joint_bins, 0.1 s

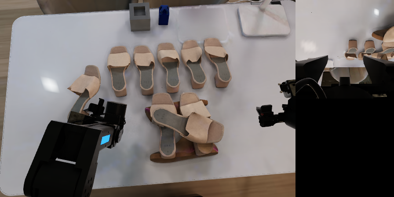R joints -20 95 46 -9 -10 -17, 361 -352 207, 53 0 -85, 1 100 1, 75. L joints -17 144 68 7 -50 -81, 433 259 69, 44 68 -59, -90 39 -22, 50. Camera 233 45 804, 32 -4 -95, -11 -99 0

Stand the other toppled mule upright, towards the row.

128 128 128 128 128 128 232 130 141 140 137 121 142 29
